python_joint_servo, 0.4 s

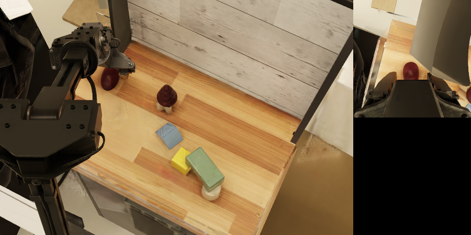R joints 27 21 20 -3 35 14, 326 158 41, 23 5 -97, 26 -97 1, 47. Camera 6 -139 864, 33 17 -93, 47 -88 0
arm.servo_j([0.464, 0.368, 0.354, -0.060, 0.615, 0.243])
arm.gripper.move(0.047)

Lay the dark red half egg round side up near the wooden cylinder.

arm.servo_j([0.470, 0.379, 0.376, -0.061, 0.590, 0.243])
arm.gripper.move(0.048)
